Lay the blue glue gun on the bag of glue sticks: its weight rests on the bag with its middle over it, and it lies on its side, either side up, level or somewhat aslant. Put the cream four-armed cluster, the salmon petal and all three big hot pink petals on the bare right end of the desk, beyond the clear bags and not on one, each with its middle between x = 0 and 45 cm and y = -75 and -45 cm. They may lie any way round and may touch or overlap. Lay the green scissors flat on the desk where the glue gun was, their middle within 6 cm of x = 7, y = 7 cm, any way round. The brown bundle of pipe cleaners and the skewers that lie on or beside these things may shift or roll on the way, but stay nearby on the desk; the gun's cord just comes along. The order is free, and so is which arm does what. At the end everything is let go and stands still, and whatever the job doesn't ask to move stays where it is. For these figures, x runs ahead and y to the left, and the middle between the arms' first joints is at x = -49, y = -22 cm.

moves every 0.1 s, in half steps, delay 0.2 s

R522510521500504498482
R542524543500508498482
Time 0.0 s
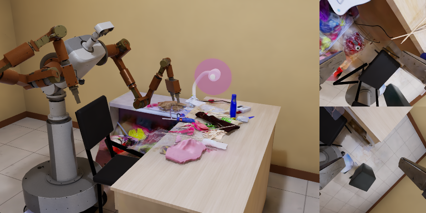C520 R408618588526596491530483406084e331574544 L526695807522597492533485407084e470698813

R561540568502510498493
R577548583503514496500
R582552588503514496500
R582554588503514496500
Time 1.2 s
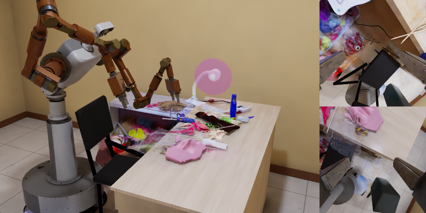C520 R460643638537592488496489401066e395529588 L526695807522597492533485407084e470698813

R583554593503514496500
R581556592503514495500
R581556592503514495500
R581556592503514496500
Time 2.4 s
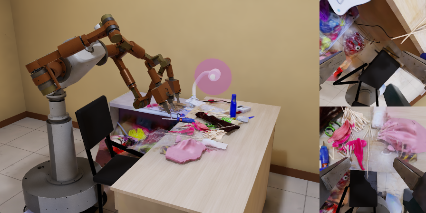C520 R515669692545587482463500407066e443557649 L526695807522597492533485407084e470698813

R556550573503512496500
R537542559502508498500
R515524534e507552526
R499514514e505524503
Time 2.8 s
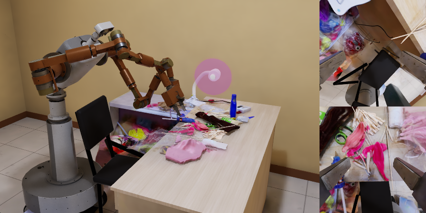C520 R532680709547586480453505412066e449579663 L526695807522597492533485407084e470698813

R493510505
R493508505
R493508505
R493508505
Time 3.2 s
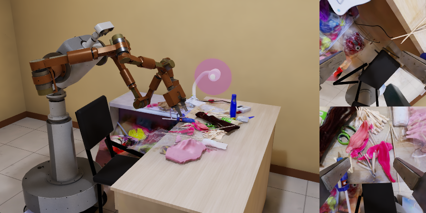C520 R532680711547586480453505412066e450584666 L526695807522597492533485407084e470698813

R495504503
R497502504
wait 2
R507526497500498500461
R516550493502496500461
R516558493502494498479
R513554495502494498495
R509544494e512544482
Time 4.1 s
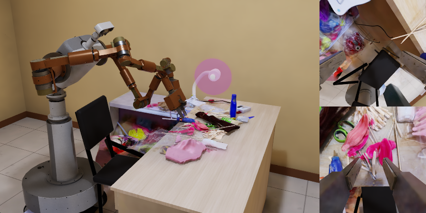C520 R534687710547586481455506411030e451588665 L526695807522597492533485407084e470698813

R507534495e509544486
R505532495
R503532496
R502518498500500500472
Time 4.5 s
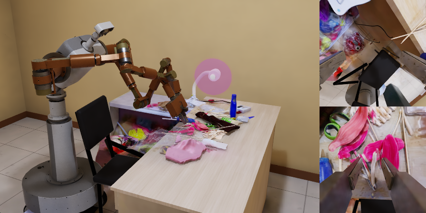C520 R536696709548586483456506410027e453596663 L526695807522597492533485407084e470698813

R500506500500500500472
R500500502500500500492e502510492
Re502510492
hold
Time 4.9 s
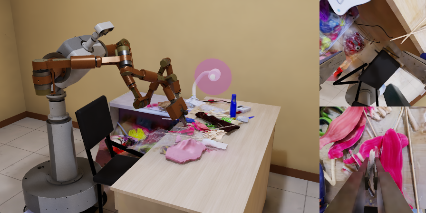C520 R537698709548586483456507410003e453599663 L526695807522597492533485407084e470698813

hold
hold
hold
hold
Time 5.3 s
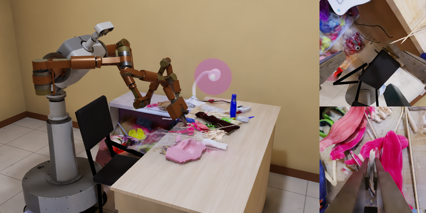C520 R537698709548586483456506410003e453599662 L526695807522597492533485407084e470698813

hold
hold
R497470495500502500497
R494440491500504498497
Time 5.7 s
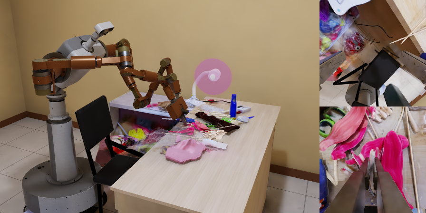C520 R537698709548586483456507410003e453598662 L526695807522597492533485407084e470698813

R493416476500508498497
R490408461500508498497
R487430426501510496497e501440418
R486456391501510496497e501450396
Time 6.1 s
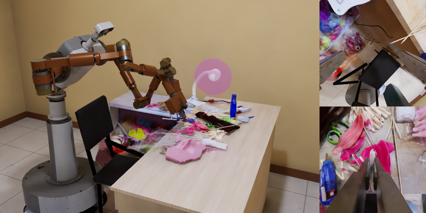C520 R534684704548586481453507412003e453589654 L526695807522597492533485407084e470698813

R488482369500510498497
R489496365500510498497
R487500365500510498497
R487500365500510498497
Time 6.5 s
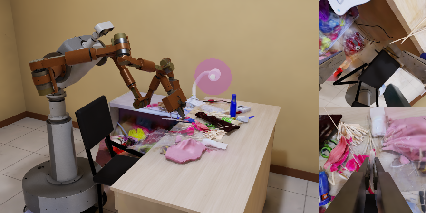C520 R531679680548585478447508416003e452579635 L526695807522597492533485407084e470698813

R487500365501510496497
R487500365501510496497
R485500364500510498497
R485500364500510498497
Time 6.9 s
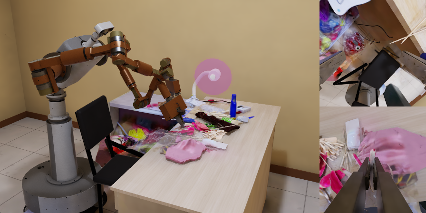C520 R528679652548584475441510420003e448574614 L526695807522597492533485407084e470698813

R487500365500510498497
R487500365501510496497
R485502364501510496497
R485502364500510498497
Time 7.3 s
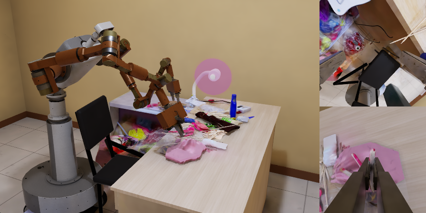C520 R525680627547584472436511424003e441571598 L526695807522597492533485407084e470698813

R485504366500512498497
R485508366500512498497
R487528387500510498497
R490542408501508496497
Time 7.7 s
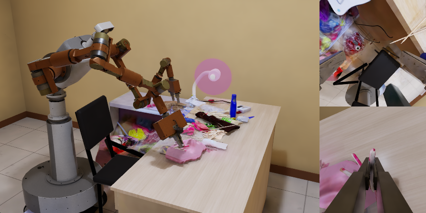C520 R522681600547583469431512429003e433572583 L526695807522597492533485407084e470698813

R493560433500508498497
R494574452500508500497
R496562471
R497544483
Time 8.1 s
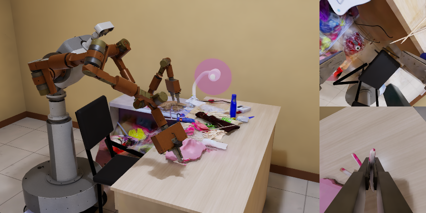C520 R521692581546582466427514433003e429578575 L526695807522597492533485407084e470698813

R498538491
R499536496
R498522498500500500527
R500506500500500500527
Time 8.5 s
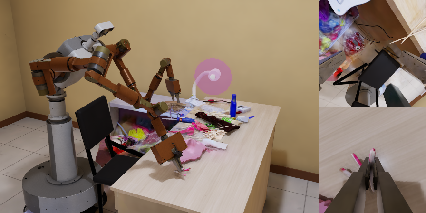C520 R520700578546582466426513434003e431583574 L526695807522597492533485407084e470698813

R500500500500500498513
hold
hold
hold
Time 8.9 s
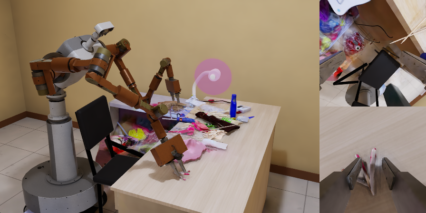C520 R521701578547582466426514434030e431584575 L526695807522597492533485407084e470698813

hold
R494472509500498502500
R490444518499494504500
R491424541499490504522
R491418562501488504522
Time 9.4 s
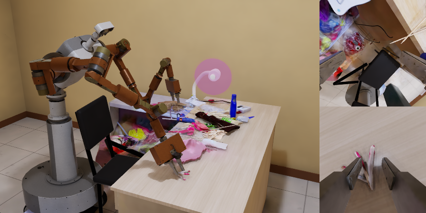C520 R519696580546582466428512432030e430580575 L526695807522597492533485407084e470698813

R500442596501486504506
R508468620499486506500
R512488631499484506500
R512496631499484506500
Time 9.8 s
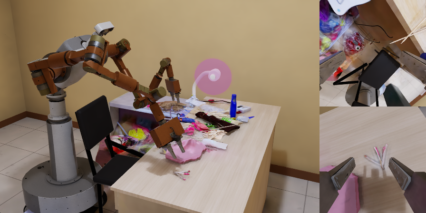C520 R519684598545584470434509426052e431572580 L526695807522597492533485407084e470698813

R512500631499486506500
R511502633499486506500
R514502631499486506500
R514502631499486506500
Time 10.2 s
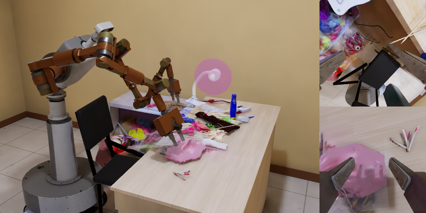C520 R521683625545586474442506419052e440572595 L526695807522597492533485407084e470698813

R512500631499486506500
R511500633499486506500
R511500633499486506500
R511502633501486506500
